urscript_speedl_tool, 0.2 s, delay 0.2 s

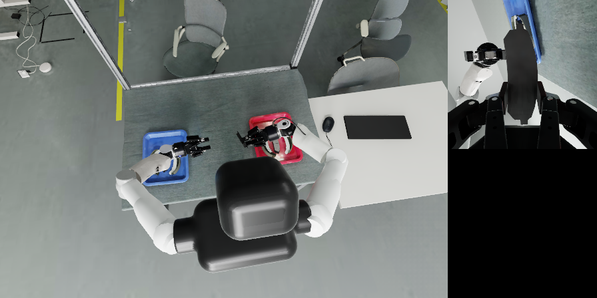R 84 1055 450, -92 36 -17, 39 89 -23, 37. L -97 1056 442, 97 2 24, -5 -96 29, 57. Camera 1260, -2 93 36, 100 2 0

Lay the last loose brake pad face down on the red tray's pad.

speedl(in_tool([0.024, 0.076, -0.049, -0.45, 0.18, -0.15]), a=5) # right
rq_move(253) # right
speedl(in_tool([0.009, -0.027, -0.137, 0.29, 0.26, -0.01]), a=5) # left
rq_move(88) # left
